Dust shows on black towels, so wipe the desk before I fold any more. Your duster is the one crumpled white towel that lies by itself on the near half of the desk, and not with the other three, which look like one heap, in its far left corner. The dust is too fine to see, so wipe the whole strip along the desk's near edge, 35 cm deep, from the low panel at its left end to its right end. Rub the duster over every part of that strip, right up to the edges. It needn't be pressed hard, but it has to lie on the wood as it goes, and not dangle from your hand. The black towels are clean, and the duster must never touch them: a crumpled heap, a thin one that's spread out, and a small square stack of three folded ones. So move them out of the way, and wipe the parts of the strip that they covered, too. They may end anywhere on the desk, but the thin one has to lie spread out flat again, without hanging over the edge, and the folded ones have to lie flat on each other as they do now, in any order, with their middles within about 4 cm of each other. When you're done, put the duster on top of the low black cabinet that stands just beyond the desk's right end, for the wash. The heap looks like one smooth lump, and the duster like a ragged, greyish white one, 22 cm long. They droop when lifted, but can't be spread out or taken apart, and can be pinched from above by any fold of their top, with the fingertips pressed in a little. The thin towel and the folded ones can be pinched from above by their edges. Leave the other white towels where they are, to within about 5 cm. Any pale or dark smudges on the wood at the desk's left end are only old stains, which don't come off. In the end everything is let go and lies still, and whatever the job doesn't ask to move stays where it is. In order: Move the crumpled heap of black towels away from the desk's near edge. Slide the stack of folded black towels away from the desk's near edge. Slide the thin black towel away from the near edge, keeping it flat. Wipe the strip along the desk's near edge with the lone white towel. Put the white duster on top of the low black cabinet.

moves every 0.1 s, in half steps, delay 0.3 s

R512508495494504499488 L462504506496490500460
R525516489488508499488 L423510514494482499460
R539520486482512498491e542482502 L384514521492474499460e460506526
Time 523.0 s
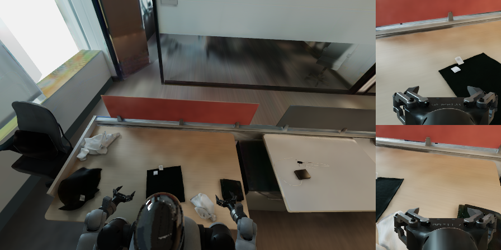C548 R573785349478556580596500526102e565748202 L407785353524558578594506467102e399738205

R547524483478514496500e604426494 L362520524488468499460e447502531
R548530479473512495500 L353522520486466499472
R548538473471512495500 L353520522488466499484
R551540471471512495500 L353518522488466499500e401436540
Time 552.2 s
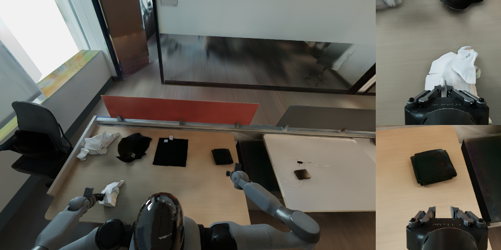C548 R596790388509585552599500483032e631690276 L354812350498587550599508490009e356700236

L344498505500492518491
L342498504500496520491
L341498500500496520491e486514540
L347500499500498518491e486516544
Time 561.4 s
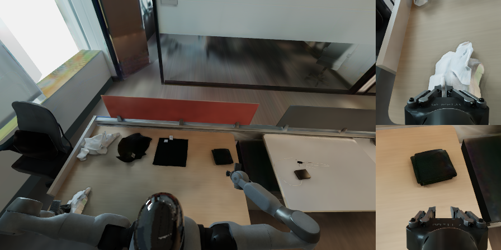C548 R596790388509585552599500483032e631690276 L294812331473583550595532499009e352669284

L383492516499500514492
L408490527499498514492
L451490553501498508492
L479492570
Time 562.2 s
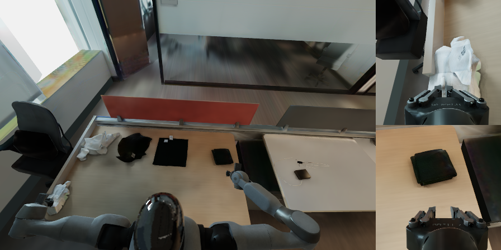C548 R596790388509585552599500483032e631690276 L259812342461578549589546499009e348688283

hold
hold
L538500498500500496492
L578500498501500492492
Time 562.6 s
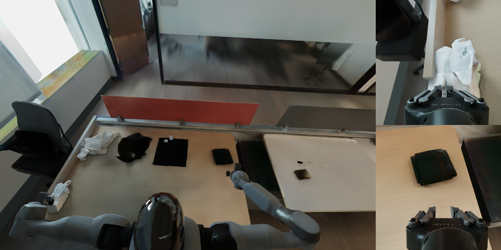C548 R596790388509585552599500483032e631690276 L259812343461578549589546499009e347688283

L616504497501502486492
L634512491498500482492
L646512492498500480492
L654512493500502480492
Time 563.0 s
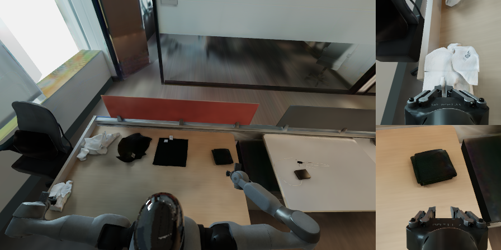C548 R596790388509585552599500483032e631690276 L268810343462578549590543500009e349681284

L660508494500502480492
L664508492500500480492e521450514
L666506494500502480492e520456516
L668508492498508478492
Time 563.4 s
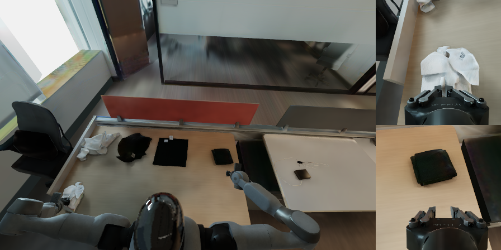C548 R596790388509585552599500483032e631690276 L291811342471582549594534499009e352670284

L666504494500512478492
L662502494500516480492
L660502494498516480492
L660500494498516480492
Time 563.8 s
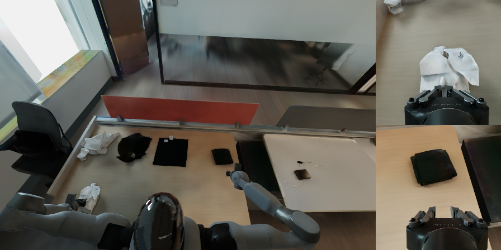C548 R596790388509585552599500483032e631690276 L327812340485585550598519496009e356660286

L660500494498516482492
L660500492496516480492
L662500492496518480492e500506516
L660500492496518480492e496514517
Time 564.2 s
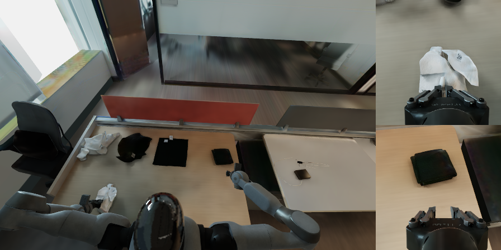C548 R596790388509585552599500483032e631690276 L358812339502587550599506485009e357658287

L662500490496516480492
L658498493494516482492
L656498493494516482492
L652496495496516482492
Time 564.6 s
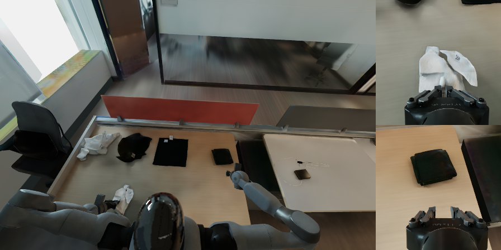C548 R596790388509585552599500483032e631690276 L389812338520587546596493473009e356660288

L644496494494516484492
L638496494495516486492
L632496497497514486492
L630494497497514488492
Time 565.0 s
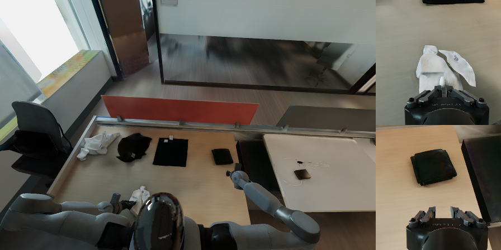C548 R596790388509585552599500483032e631690276 L419813337534585539591480463009e352671287

L628494497495514490492
L631492501497514488492
L629492501497512488492
L625494502495510488492
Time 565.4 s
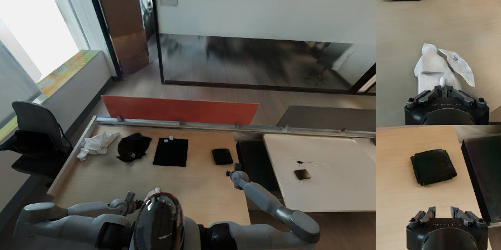C548 R596790388509585552599500483032e631690276 L446813335545584531584472455009e348695283

L623494504495506488492e560668492
L623498502495502490492e573654505
L613496507497496490492
L599498510497494490492
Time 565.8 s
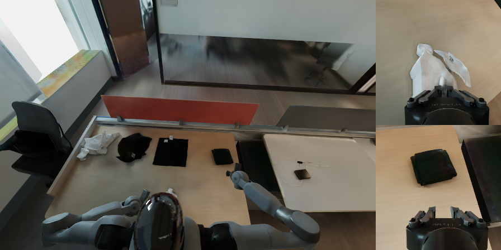C548 R596790388509585552599500483032e631690276 L472813334554581523578463449009e353729280

L561502546497480494492
L528502584500464498492e546546536
L500500599502460500492e528522539
L485502590502466502492
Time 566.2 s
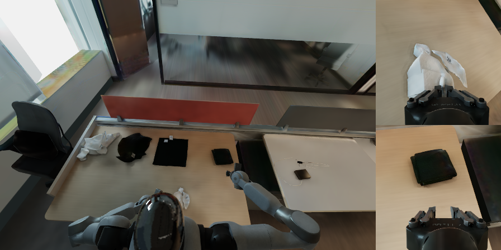C548 R596790388509585552599500483032e631690276 L494812337558578523577457453009e368754282

L443504558501480506492
L410500529503490508492
L383500514503496512492
L382498504503500512492e416388484
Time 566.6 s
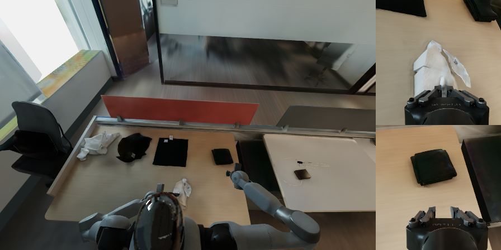C548 R596790388509585552599500483032e631690276 L493812353550578537586457473009e373758286

L374496508503496512492e422376484
L376498504503494512492
L378498504503494512492
L378500504503494512492
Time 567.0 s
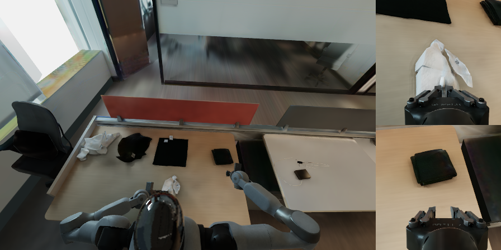C548 R596790388509585552599500483032e631690276 L470813357543581540590464475009e359741283

L376500504503494512492
L374502502501494512492
L368502505501494514492
L364504505502494516492
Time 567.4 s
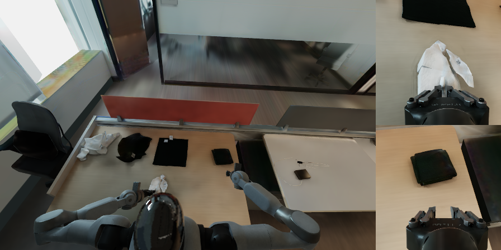C548 R596790388509585552599500483032e631690276 L445812357535583544593472479009e349713281

L358506504502492516492
L354504504502492518492e527390533
L346504503500492520492e531406533
L346504505500492520492
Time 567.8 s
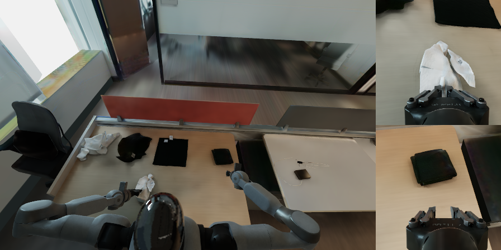C548 R596790388509585552599500483032e631690276 L418812359526585547596480482009e348684285

L340504506502492520492
L342502505502492520492
L338500508502492520492
L340498510502492520492
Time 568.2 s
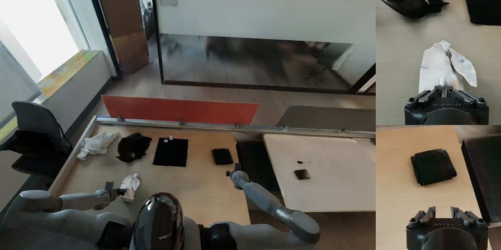C548 R596790388509585552599500483032e631690276 L389812359513587548599493487009e354667290

L338498508502490520492
L340498508500492520492
L338500506500492520492
L338500506500492520492
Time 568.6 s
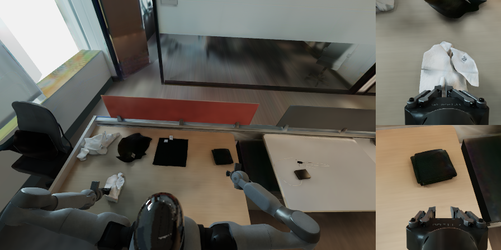C548 R596790388509585552599500483032e631690276 L358812360499587550600506493009e355663291

L340500504500494520492
L338498506500496520492
L338498504500496520492
L338496506500498522492
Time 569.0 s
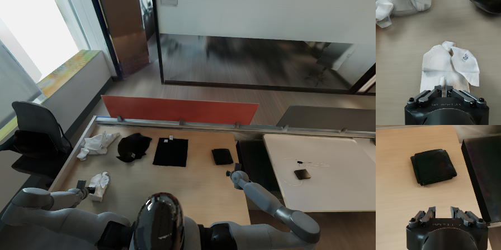C548 R596790388509585552599500483032e631690276 L330812362486586549598517497009e355664291

L344494507500498520492
L348494507502498518492
L352492508502498518492
L358492504502498518492
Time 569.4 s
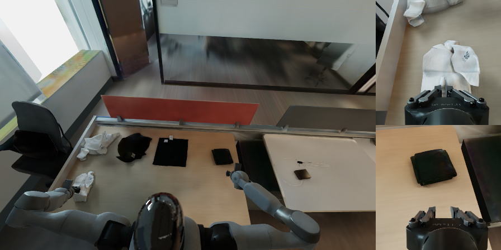C548 R596790388509585552599500483032e631690276 L296813362473583549595532498009e351675290

L378488506502498516492
L398488502501496514492
L440488506503496508492
L476490504
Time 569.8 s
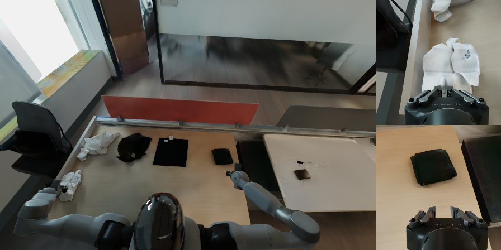C548 R596790388509585552599500483032e631690276 L270813364465580549591542497009e348690285

L496494504
hold
hold
hold
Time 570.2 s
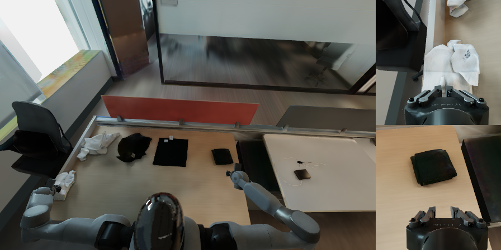C548 R596790388509585552599500483032e631690276 L260812364460578548589546499009e347700282

hold
hold
hold
hold
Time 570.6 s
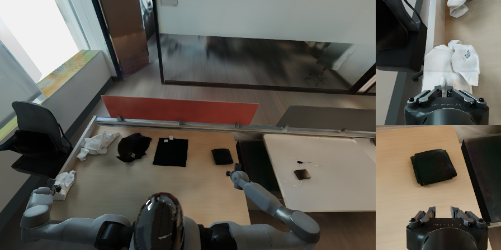C548 R596790388509585552599500483032e631690276 L260812364460578549589546499009e347700282

L503500532
L506500566
L538496563505498493492
L562494538505498489492
L597500511499502488492
L627508500499502486492
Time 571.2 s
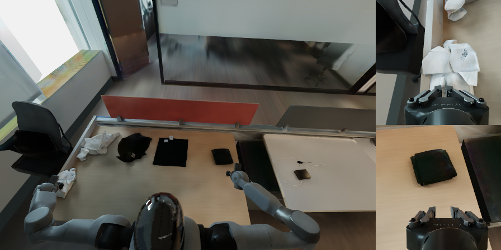C548 R596790388509585552599500483032e631690276 L261813370460578547588547497009e347708281

L644516490494506484492
L653520485496506480492
L657516485496504480492e521420532
L662512488498502480492e520432524
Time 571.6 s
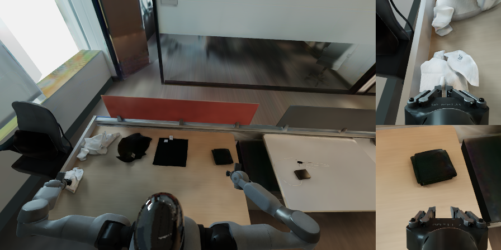C548 R596790388509585552599500483032e631690276 L280809375466580550592538502009e348689286

L666512488498502480492
L665510486498504480492
L666506490498506480492
L664504490498504480492
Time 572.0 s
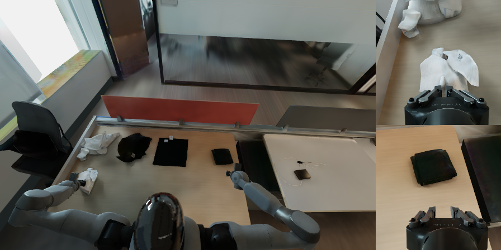C548 R596790388509585552599500483032e631690276 L310811374477584550596526501009e352674292

L664504492500504480492
L664502494500506480492
Re498488502 L662500494500506480492
Re498488502 L660498494500504480492
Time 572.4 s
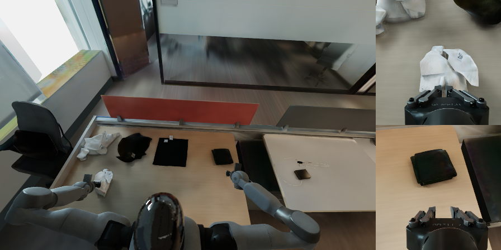C548 R596790388509585552599500483032e631690276 L341812372489586549599514498009e354668292

L662500492500504478492
L664500492498506478492
L660500494498506480492
L660498494500504480492
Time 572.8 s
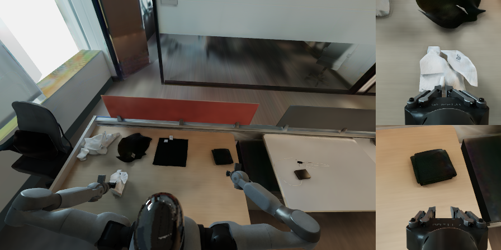C548 R596790388509585552599500483032e631689277 L372812371501587550600501496009e353670291

L658498491500504480492
L654498493500506480492
R475502492500500504500 L646496496500504484492
R448504483501498506500 L638496496501502486492
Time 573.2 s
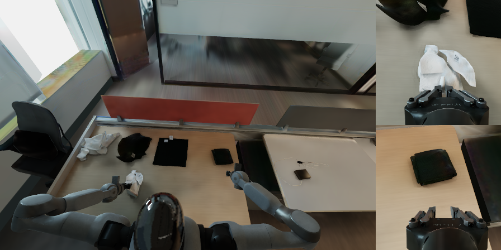C548 R596790388509585552599500483032e631689277 L403813370514586549599487493009e349684287

R419508472499496506500e495478527 L639490500500504484492
R402510465499496508500e492472541 L631492501501504486492
R392512462499494508500 L631494499501504486492e557640502
R391516458497494508500 L630496495501504486492
